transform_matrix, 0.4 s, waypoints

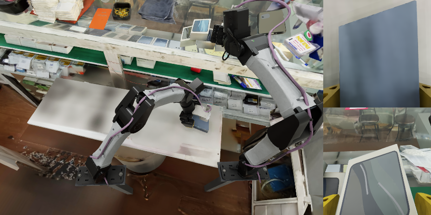R 453 -233 373, 86 -23 -45, -27 -96 -1, 76. L 255 -124 27, -19 -38 -91, -89 45 0, 68. Camera -141 41 849, 50 0 -87, -3 -100 -1
right matrix: 0.434 -0.268 0.860 0.453 -0.134 -0.963 -0.233 -0.233 0.891 -0.014 -0.454 0.373; gripper: 0.076
left matrix: -0.411 -0.892 -0.190 0.255 -0.807 0.453 -0.379 -0.124 0.423 -0.003 -0.906 0.027; gripper: 0.068

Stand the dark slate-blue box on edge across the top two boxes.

right matrix: 0.490 -0.242 0.838 0.453 -0.257 -0.958 -0.127 -0.231 0.833 -0.153 -0.531 0.360; gripper: 0.085
left matrix: -0.386 -0.906 -0.174 0.254 -0.829 0.423 -0.365 -0.121 0.404 0.003 -0.915 0.062; gripper: 0.051
